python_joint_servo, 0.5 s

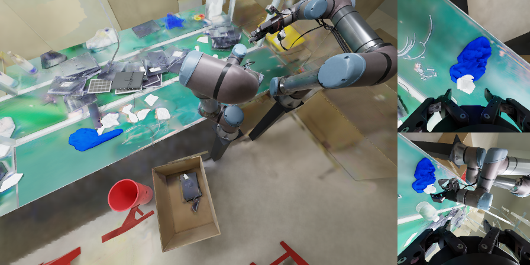R joints 66 -122 125 -61 -26 -61, 326 -6 1147, 17 91 -37, -39 40 83, 87. L joints 34 -108 146 -136 -79 -93, 328 114 867, 24 0 -97, -60 79 -15, 88. Camera -263 629 1728, 34 -17 -93, -46 -89 0
right.servo_j([1.150, -2.132, 2.173, -1.057, -0.449, -1.057])
right.gripper.move(0.087)
left.servo_j([0.587, -1.882, 2.552, -2.377, -1.376, -1.622])
left.gripper.move(0.088)

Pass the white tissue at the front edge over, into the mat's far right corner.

left.servo_j([0.615, -1.750, 2.589, -2.552, -1.382, -1.592])
left.gripper.move(0.087)
